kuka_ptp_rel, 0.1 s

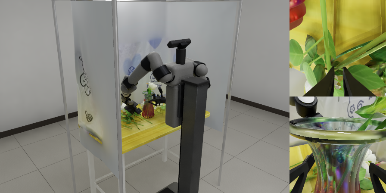R joints -2 53 -37 -91 43 -42 -38, 429 -128 156, 53 84 7, 85 -53 0, 89. L joints -45 7 -68 -47 -76 -28 -15, 516 -23 41, 29 -40 -87, -1 91 -42, 12. Camera -1062 1170 907, 72 -60 -34, -64 -77 0

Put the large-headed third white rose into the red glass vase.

L: PTP_REL {A1 -0.07, A2 0.31, A3 -0.21, A4 -1.07, A5 0.68, A6 0.28, A7 -0.53}
L: GRIP(11.0)
